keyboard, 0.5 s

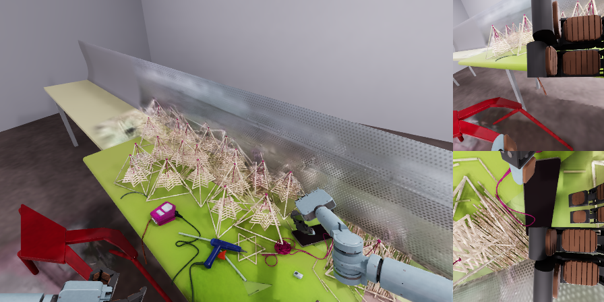R 321 656 511, 42 86 -28, -35 -13 -93, 71, tips -74 -65 114, -91 -146 119, -69 -161 116, -14 -82 63, 5 -92 53. L -360 713 312, -31 47 82, 95 7 32, 147, tips -81 47 121, -118 210 87, -92 222 82, -12 82 61, 8 92 52. Base. Camera 740, 1 55 83, 100 -1 0

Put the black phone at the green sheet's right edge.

R> d48 f65 i10 q7 l4 z29 thumb -1 8 4 index -12 -22 -4 middle -11 -21 -5 B 0 0 -0.2
